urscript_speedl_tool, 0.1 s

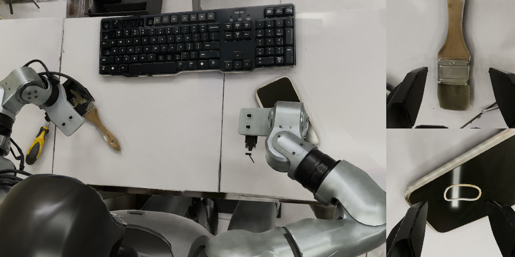R 4 810 55, 0 100 -2, 13 2 99, 54. L -453 816 109, 11 98 -17, -76 -2 -65, 62. Camera 848, -23 97 7, 97 23 0

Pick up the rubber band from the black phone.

speedl(in_tool([0.005, -0.005, -0.003, 0.00, 0.00, 0.00]), a=5) # right
rq_move(86) # right
speedl(in_tool([0.000, 0.000, 0.000, 0.00, 0.00, 0.00]), a=5) # left
rq_move(65) # left
